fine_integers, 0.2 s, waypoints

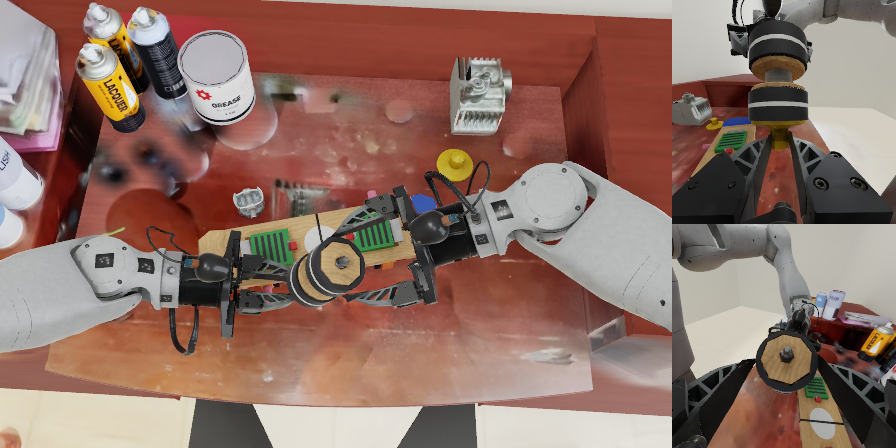R 346 -7 237, -24 92 -32, 95 29 10, 80. L 341 51 147, 5 -98 -21, -100 -6 1, 22. Camera 103 -12 972, 38 2 -93, 6 -100 0
34555,-660,23691,-11410,-16583,-9442,7981,34139,5111,14677,14138,-13240,11309,2190

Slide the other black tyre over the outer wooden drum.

34928,-1546,23977,-11424,-16575,-9487,8041,34104,5053,14740,14114,-13237,11305,0
